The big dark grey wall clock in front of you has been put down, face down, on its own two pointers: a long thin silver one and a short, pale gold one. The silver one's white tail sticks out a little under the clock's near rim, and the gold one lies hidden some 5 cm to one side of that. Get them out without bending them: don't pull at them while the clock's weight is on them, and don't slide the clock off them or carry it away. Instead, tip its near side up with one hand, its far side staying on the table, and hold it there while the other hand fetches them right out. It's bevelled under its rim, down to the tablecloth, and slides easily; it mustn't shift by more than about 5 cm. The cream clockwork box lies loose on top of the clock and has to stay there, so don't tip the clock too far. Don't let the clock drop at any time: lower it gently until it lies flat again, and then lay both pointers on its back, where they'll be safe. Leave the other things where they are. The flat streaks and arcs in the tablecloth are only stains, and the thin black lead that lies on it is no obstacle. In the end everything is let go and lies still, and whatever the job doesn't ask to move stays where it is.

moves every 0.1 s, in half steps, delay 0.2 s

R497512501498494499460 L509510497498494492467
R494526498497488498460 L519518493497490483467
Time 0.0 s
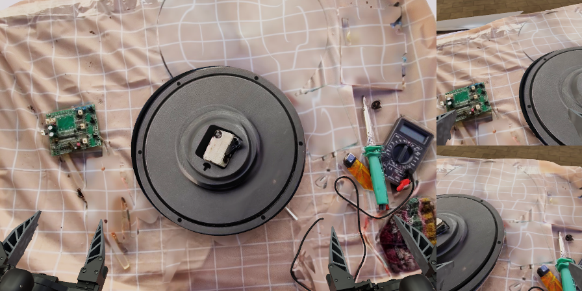C583 R550629243486558580598499518082e606540157 L452630244510558581599501487082e412543140

R489556498492476494460 L542540484491478463479
R483580496488466492473 L557558480488468446500
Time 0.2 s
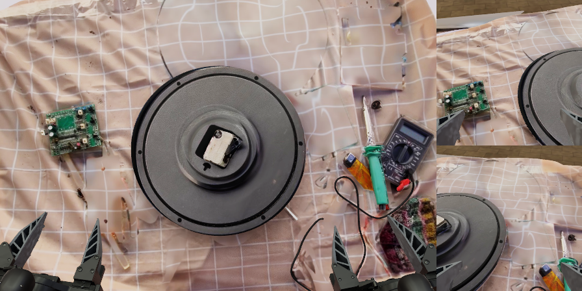C583 R549631243484559579598499521061e606540157 L453631243510559580599497490062e414544140

R484594499487460491485 L570572474486462438500
R483598501487458491495 L573576474487460433500
